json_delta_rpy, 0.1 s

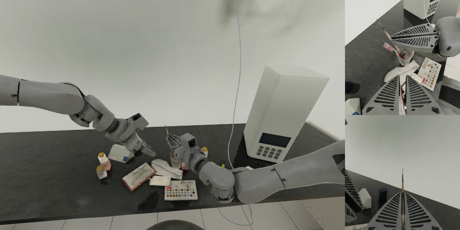R 432 46 202, 85 51 -16, 53 -84 12, 4. L 358 125 172, 31 -48 -82, -84 -54 0, 15. Base. Camera -116 26 650, 86 1 -50, 2 -100 1

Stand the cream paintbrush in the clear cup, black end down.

{"right": {"position": {"x": -2.5, "y": -5.5, "z": -17.9}, "rotation": {"roll": -0.4, "pitch": 0.4, "yaw": -0.3}, "grip": 0.00}}
